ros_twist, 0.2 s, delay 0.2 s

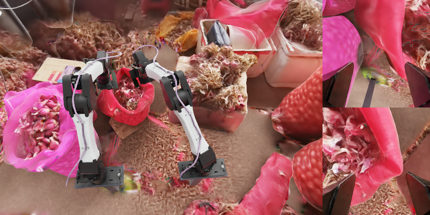R 522 16 330, 51 17 -84, 36 -93 3, 86. L 459 241 342, 25 22 -94, 22 -96 -17, 86. Camera -185 -41 1190, 52 -3 -85, -7 -100 -1

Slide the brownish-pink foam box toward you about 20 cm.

right_twist: {linear: {x: -0.206, y: -0.204, z: 0.129}, angular: {x: 0.26, y: -0.09, z: -0.20}}
right_gripper: {position: 0.087}
left_twist: {linear: {x: 0.007, y: -0.120, z: 0.035}, angular: {x: -0.29, y: -0.16, z: -0.08}}
left_gripper: {position: 0.087}
